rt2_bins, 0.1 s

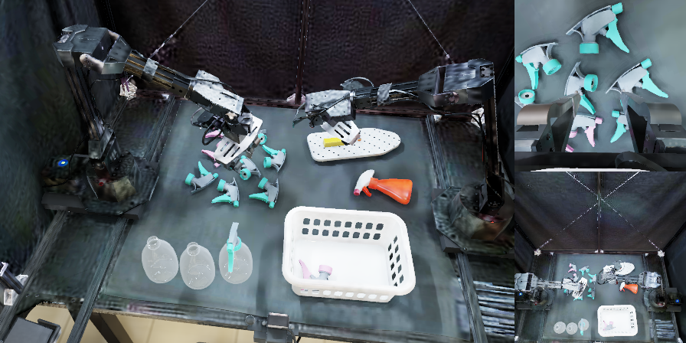R 194 -143 113, 43 -50 -76, 76 65 0, 45. L 55 130 109, 20 -1 -98, -87 46 -19, 44. Camera -669 -1 900, 66 9 -75, 13 -99 0

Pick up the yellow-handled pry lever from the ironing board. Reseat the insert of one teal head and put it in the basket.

0 137 131 119 123 127 108 74 126 138 118 138 134 145 73
